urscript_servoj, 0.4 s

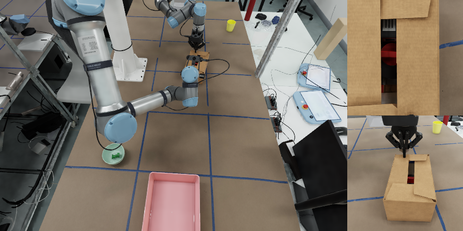R joints 51 -76 92 -13 131 9, 481 -243 204, 12 73 -67, 99 -17 0, 45. L joints -38 -138 -89 -83 -115 40, 504 87 135, 0 0 -100, -98 21 0, 0. Camera 413 -1115 1010, -4 57 -82, 100 6 0
servoj([0.8821, -1.3248, 1.6005, -0.2185, 2.2907, 0.1648]) # right
rq_move(125) # right
servoj([-0.6664, -2.4150, -1.5496, -1.4520, -2.0110, 0.7004]) # left
rq_move(255) # left

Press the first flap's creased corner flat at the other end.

rq_move(127) # right
servoj([-0.6697, -2.4165, -1.5189, -1.4858, -2.0148, 0.7013]) # left
